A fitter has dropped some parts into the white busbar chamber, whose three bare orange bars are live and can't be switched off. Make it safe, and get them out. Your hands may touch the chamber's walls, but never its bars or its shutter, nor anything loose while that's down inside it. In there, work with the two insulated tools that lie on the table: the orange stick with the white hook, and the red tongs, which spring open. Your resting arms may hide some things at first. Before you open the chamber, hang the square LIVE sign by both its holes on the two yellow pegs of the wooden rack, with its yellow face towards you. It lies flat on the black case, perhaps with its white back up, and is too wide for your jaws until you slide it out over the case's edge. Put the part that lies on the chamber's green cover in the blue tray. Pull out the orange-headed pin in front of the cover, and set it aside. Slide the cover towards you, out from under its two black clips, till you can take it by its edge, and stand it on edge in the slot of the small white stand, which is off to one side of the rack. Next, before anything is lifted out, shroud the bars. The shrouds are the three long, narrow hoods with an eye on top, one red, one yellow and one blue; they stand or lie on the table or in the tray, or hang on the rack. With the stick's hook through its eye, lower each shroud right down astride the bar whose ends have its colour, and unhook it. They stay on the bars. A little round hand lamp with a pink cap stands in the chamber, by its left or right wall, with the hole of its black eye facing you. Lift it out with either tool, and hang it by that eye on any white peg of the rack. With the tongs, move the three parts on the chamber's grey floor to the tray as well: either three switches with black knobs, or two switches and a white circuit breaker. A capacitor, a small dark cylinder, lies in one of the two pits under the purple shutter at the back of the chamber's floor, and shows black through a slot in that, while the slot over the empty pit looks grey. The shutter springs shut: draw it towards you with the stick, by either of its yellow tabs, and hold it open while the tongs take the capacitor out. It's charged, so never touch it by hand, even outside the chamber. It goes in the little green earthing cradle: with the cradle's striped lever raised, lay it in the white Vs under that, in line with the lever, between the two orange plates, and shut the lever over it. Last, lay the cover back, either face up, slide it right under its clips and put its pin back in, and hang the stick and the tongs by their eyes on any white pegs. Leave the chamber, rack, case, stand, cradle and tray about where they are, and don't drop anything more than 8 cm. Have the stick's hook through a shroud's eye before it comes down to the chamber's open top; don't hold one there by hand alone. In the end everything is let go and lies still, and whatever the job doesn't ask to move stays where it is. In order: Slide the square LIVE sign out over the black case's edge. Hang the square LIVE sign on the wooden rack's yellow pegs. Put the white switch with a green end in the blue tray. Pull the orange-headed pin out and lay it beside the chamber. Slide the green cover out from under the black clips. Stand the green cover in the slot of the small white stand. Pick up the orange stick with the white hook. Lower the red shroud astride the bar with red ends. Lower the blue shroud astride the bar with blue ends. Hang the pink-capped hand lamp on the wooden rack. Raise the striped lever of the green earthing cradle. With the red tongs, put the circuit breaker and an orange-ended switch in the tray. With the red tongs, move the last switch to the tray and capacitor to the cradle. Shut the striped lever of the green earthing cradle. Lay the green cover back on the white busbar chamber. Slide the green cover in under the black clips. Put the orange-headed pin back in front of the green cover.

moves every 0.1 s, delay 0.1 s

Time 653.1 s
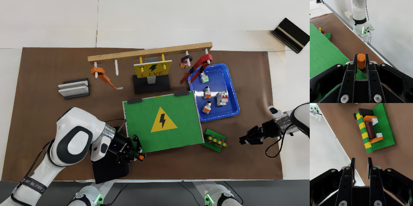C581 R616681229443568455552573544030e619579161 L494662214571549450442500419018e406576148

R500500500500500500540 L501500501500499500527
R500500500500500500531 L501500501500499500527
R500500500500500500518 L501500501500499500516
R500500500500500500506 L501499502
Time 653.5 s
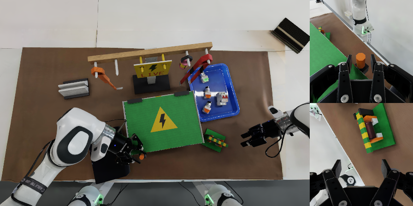C581 R616681229443568455552573544079e619579161 L494663214571549450442500418045e406576148

L501498502
L501498502
L501498501
L501498501
L501498501
L501497501
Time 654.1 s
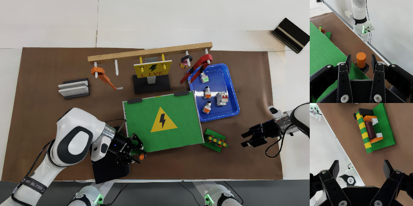C581 R616681229443568455552573544079e619579161 L494663214571550450442500418045e406576148

L501497501
L495493505
L488488510
L481481514500500500535
L474475516499501500535
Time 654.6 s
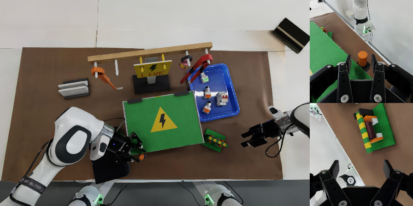C581 R616681229443568455552573544079e619579161 L493661217572550451444501417047e405576148

L469463517499502501533
L465454517499502502519
L467452515499502503506
L470454512500502504500
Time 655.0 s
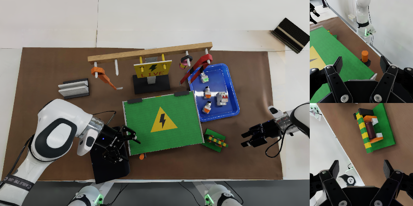C581 R616681229443568455552573544079e619579161 L485648223574547452444502417080e404576148

L476465507500503504500
L480475504499503504500
L485488500499503504500
L489497498498502504500
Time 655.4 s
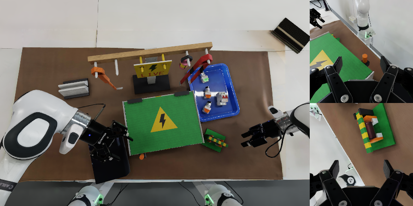C581 R616681229443568455552573544079e619579161 L481638226574548452444503417080e403576147

L491502497498502505500
L491504496498502505500
L491504497499502504500
L492503497499502504500
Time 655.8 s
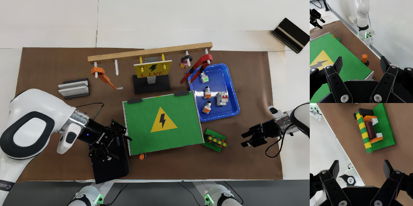C581 R616681229443568455552573544079e619579161 L480638226573548452444502417080e402576147

L493502498499502503500
L496501499
hold
hold
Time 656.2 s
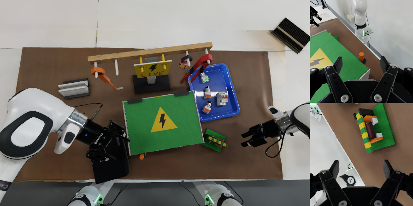C581 R616681229443568455552573544079e619579161 L478638225571550450443500418080e402576147

L502501500
L502501500
L501501501
L500501502
